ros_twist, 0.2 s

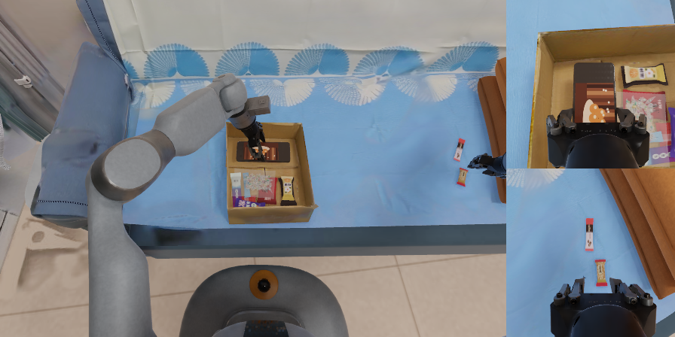R 522 -668 115, 32 -16 -93, -46 -89 0, 43. L 609 -6 80, -7 -32 -95, -100 2 7, 76. Camera 147 7 966, 41 2 -91, 1 -100 -2

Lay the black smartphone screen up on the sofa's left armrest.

right_twist: {linear: {x: 0.000, y: 0.000, z: 0.000}, angular: {x: 0.00, y: 0.00, z: 0.00}}
right_gripper: {position: 0.043}
left_twist: {linear: {x: -0.003, y: -0.001, z: 0.036}, angular: {x: -0.03, y: 0.02, z: -0.01}}
left_gripper: {position: 0.036}
